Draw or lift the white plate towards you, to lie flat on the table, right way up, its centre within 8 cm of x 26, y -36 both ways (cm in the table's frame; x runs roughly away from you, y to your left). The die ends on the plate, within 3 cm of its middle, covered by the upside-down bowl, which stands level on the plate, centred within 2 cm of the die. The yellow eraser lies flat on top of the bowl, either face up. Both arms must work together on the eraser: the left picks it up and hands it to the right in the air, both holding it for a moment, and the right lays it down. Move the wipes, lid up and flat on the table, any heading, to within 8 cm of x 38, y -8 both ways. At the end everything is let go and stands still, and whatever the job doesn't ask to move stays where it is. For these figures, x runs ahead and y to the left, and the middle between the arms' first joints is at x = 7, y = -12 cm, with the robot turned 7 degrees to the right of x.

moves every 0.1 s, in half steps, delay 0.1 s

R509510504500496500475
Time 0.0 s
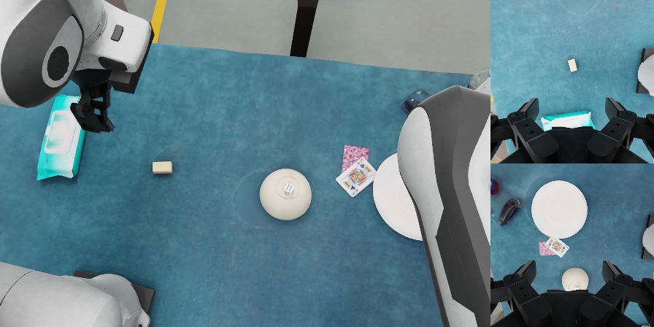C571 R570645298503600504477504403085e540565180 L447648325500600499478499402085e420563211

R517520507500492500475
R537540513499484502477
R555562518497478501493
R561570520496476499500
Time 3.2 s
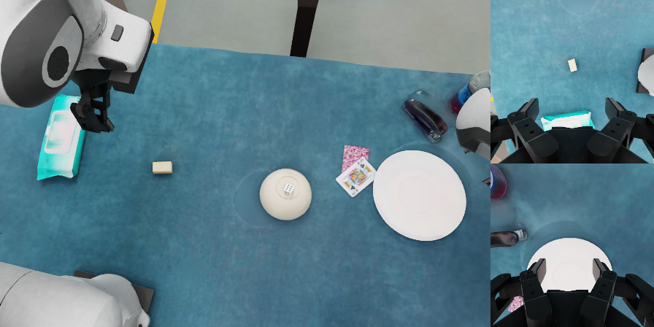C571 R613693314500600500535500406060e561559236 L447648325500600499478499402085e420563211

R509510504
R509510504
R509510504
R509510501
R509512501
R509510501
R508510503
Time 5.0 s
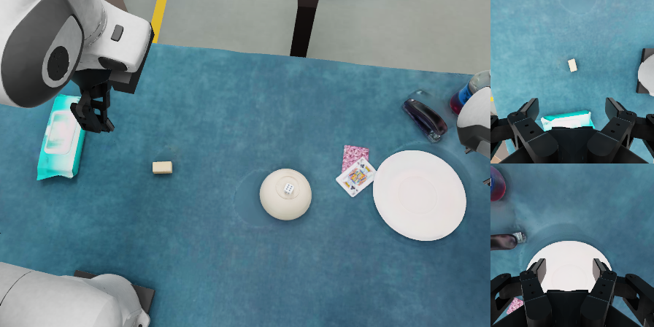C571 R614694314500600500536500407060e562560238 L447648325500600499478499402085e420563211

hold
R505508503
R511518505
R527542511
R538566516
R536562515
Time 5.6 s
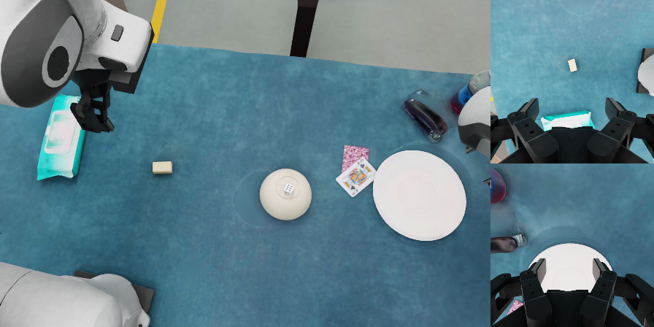C571 R616697315499600501535501406060e563561241 L447648325500600499478499402085e420563211

R538574516
R534580521
R529572522
R521576519
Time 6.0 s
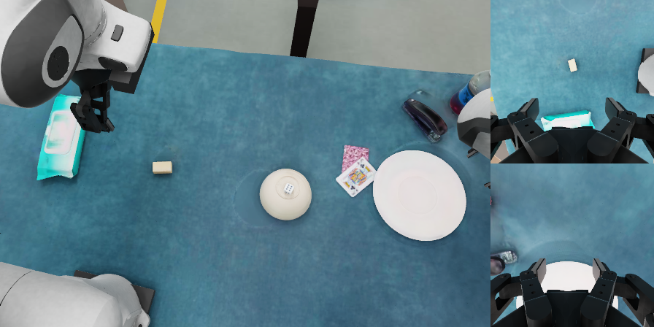C571 R622707316500600500535500406060e567566251 L447648325500600499478499402085e420563211

R515580517
R506564516
R501550513
R491524510
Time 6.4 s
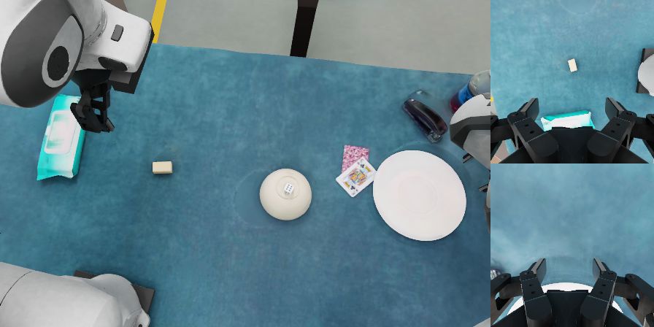C571 R625718317500600499535499406060e571572260 L447648325500600499478499402085e420563211

R483504508
R466494501
R451490494
R438490492503492502500
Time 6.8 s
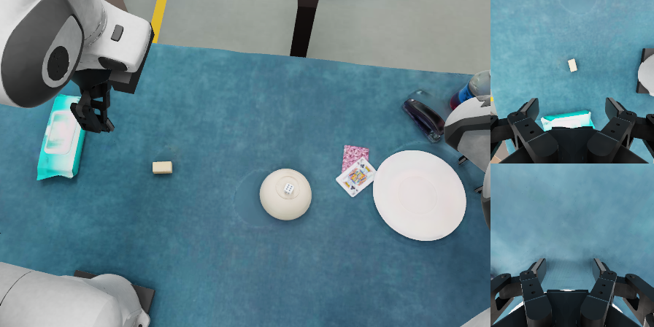C571 R624721317500600499536499407060e571574262 L447648325500600499478499402085e420563211

R426488491503486502500
R421482495503480502500
R418480493502476501500
R418480493502476501500
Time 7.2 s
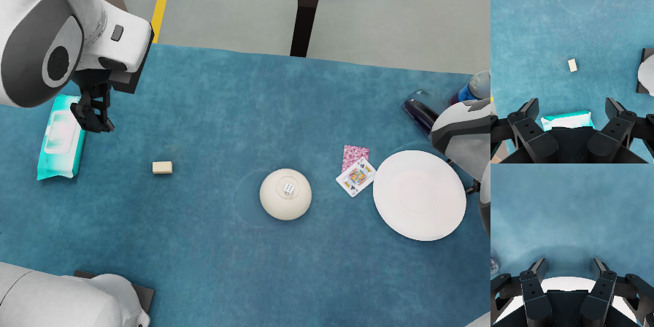C571 R618722317499600500541500409060e570573261 L447648325500600499478499402085e420563211

R422480491500474500500
R425480486500472500500
R428480485501472498500
R429480481501472498500
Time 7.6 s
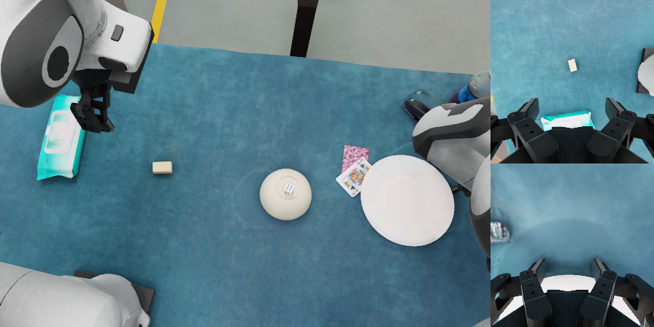C571 R609722317499600500551501414060e567571260 L447648325500600499478499402085e420563211

R428482478501472498500
R429482476501470498500
R429480476501470498500
R429480473501470498500
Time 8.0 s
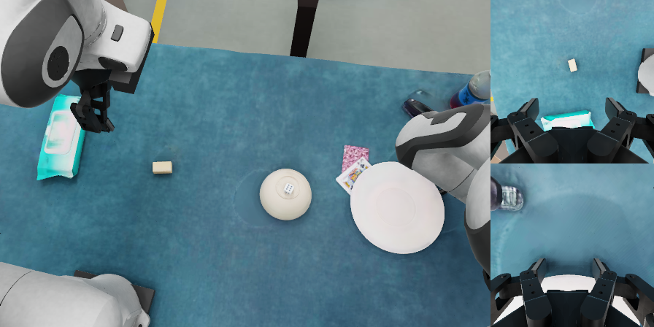C571 R601722315499600500562501421060e565569258 L447648325500600499478499402085e420563211

R430480472500470500500
R431480470501470498500
R435480471501472498500
R447482474499478497500
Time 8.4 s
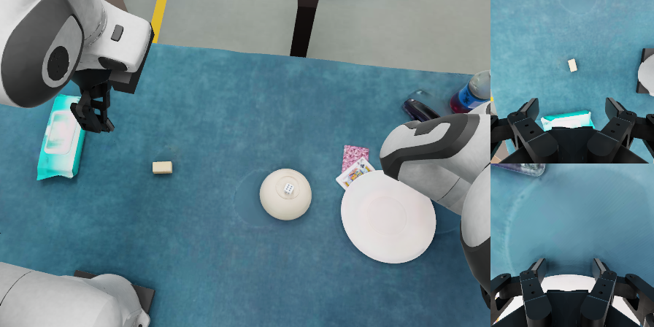C571 R593722313498600500571501430060e563568256 L447648325500600499478499402085e420563211

R452482475499482497500
R460482478501484498500
R461482479501484498500
R464482478501484498500
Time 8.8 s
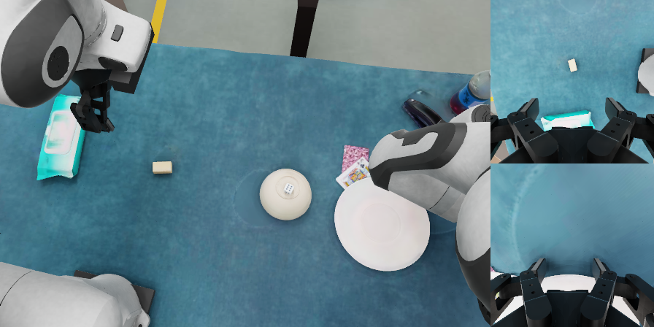C571 R588722310498600499576501435060e562566255 L447648325500600499478499402085e420563211

R467482480501488498500
R469480482501488498500
R469482482501488498500
R468482483501486498500
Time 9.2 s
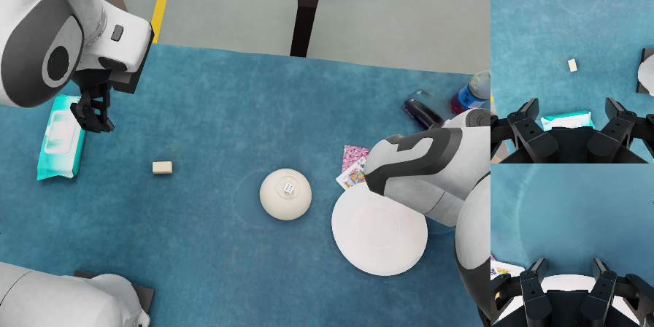C571 R586722309498600499579501439060e561566254 L447648325500600499478499402085e420563211

R472482484501490498500
R476482486501492498500
R479482488501494498500
R482482490501494498500
